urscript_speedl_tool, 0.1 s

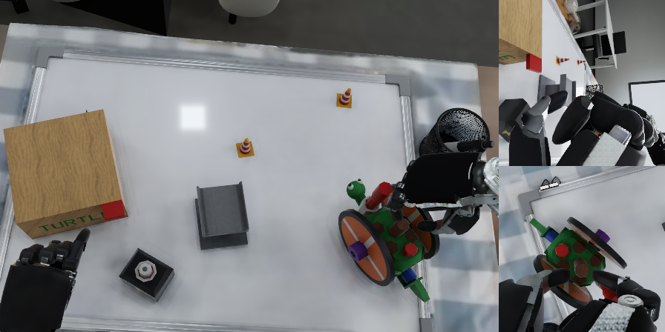R 283 725 228, -15 98 -16, -94 -9 33, 23, tips 16 22 147, -1 68 140, -6 41 89, -15 37 86, -37 37 81. L -154 702 188, 64 26 72, 32 -95 5, 30, tips 42 19 135, 56 72 124, 45 47 85, 53 47 79, 68 35 63. Camera 881, 7 92 39, 100 -8 0

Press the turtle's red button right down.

speedl(in_tool([0.036, -0.032, 0.053, -0.38, -0.42, -0.32]), a=5) # right
rq_move(255) # right
set_thumb([0.012, 0.080, -0.027]) # right
set_index([0.009, -0.050, -0.028]) # right
set_middle([0.000, 0.000, 0.000]) # right
set_ring([0.000, 0.000, 0.000]) # right
set_little([0.000, 0.000, 0.000]) # right
speedl(in_tool([0.000, 0.000, 0.000, 0.00, 0.00, 0.00]), a=5) # left
rq_move(161) # left
set_thumb([0.000, 0.000, 0.000]) # left
set_index([0.000, 0.000, 0.000]) # left
set_middle([0.000, 0.000, 0.000]) # left
set_ring([0.000, 0.000, 0.000]) # left
set_little([0.000, 0.000, 0.000]) # left
